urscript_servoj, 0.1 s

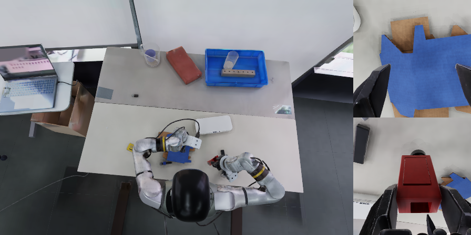R joints -21 -88 11 -41 -50 -72 33, 163 -147 105, 20 30 -93, -57 81 14, 40. L joints -75 31 -69 -13 -8 65 -68, 241 -3 68, -6 -22 -97, -96 26 0, 67. Camera 43 50 1084, 32 0 -95, 3 -100 1
servoj([-0.3734, -1.5381, 0.1881, -0.7100, -0.8747, -1.2595, 0.5728]) # right
rq_move(130) # right
servoj([-1.3159, 0.5357, -1.2100, -0.2281, -0.1450, 1.1364, -1.1829]) # left
rq_move(44) # left

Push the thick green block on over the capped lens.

rq_move(255) # right
servoj([-1.3023, 0.7605, -1.2083, -0.3859, -0.1614, 0.9320, -1.2613]) # left
rq_move(41) # left
